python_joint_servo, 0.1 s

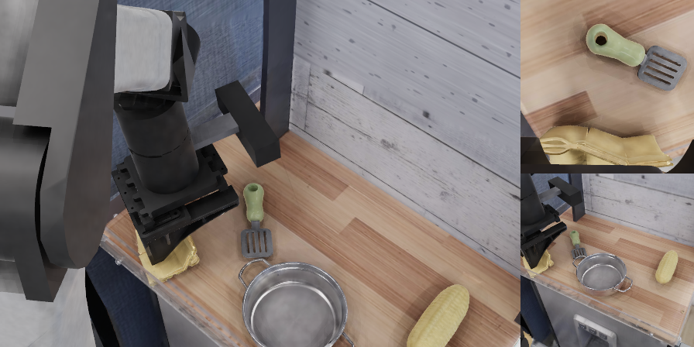R joints 36 103 61 -47 5 58, 218 183 16, 7 -6 -100, -38 -92 3, 46. Camera 8 -162 613, 46 41 -78, 66 -75 0
arm.servo_j([0.620, 1.790, 1.072, -0.829, 0.091, 1.010])
arm.gripper.move(0.046)

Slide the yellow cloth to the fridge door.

arm.servo_j([0.593, 1.791, 1.073, -0.829, 0.121, 1.394])
arm.gripper.move(0.047)
